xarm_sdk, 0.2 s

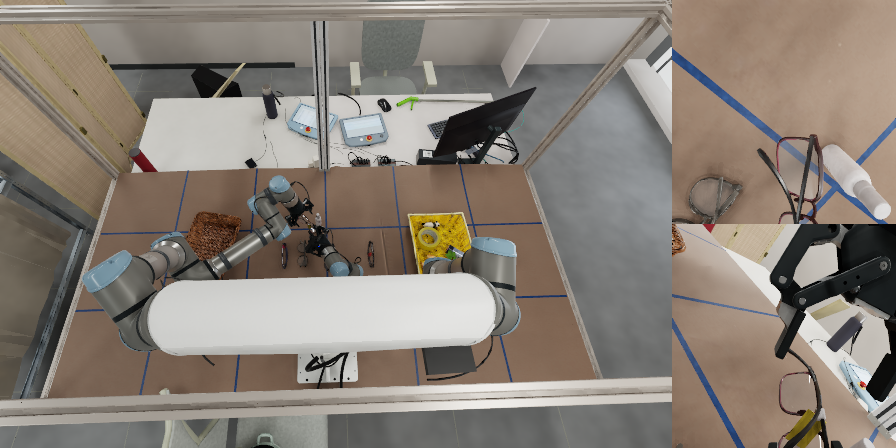R 547 57 106, 85 39 -35, 53 -59 62, 40. L 586 93 142, -6 -29 -96, 65 -74 18, 87. Camera -163 -16 1585, 45 -3 -89, -4 -100 1
right.set_servo_cartesian([547.2, 56.8, 106.1, 119.7, -44.9, 92.9])
right.set_gripper_position(387)
left.set_servo_cartesian([585.9, 92.9, 142.4, 169.4, 13.5, 38.7])
left.set_gripper_position(843)

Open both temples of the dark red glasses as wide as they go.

right.set_gripper_position(0)
left.set_servo_cartesian([568.4, 104.6, 150.2, 191.7, 4.0, 41.3])
left.set_gripper_position(850)
